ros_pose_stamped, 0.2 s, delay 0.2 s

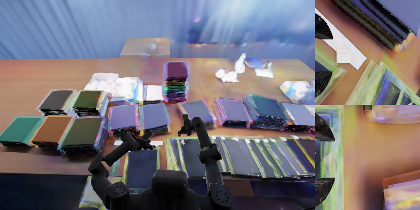R 600 -170 89, 21 1 -98, 5 -100 0, 69. L 507 130 72, 37 -40 -84, -75 -66 -1, 61. Camera -78 28 1266, 67 4 -74, 3 -100 -3
right_pose: {position: {x: 0.5998, y: -0.1697, z: 0.0892}, orientation: {x: -0.994, y: -0.023, z: -0.105, w: 0.004}}
right_gripper: {position: 0.0689}
left_pose: {position: {x: 0.5067, y: 0.1303, z: 0.0715}, orientation: {x: 0.874, y: -0.394, z: 0.261, w: 0.113}}
left_gripper: {position: 0.0609}

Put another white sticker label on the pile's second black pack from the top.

right_pose: {position: {x: 0.6049, y: -0.1719, z: 0.0473}, orientation: {x: -0.994, y: -0.024, z: -0.103, w: 0.000}}
right_gripper: {position: 0.0700}
left_pose: {position: {x: 0.5065, y: 0.1297, z: 0.0715}, orientation: {x: 0.874, y: -0.393, z: 0.261, w: 0.114}}
left_gripper: {position: 0.0619}
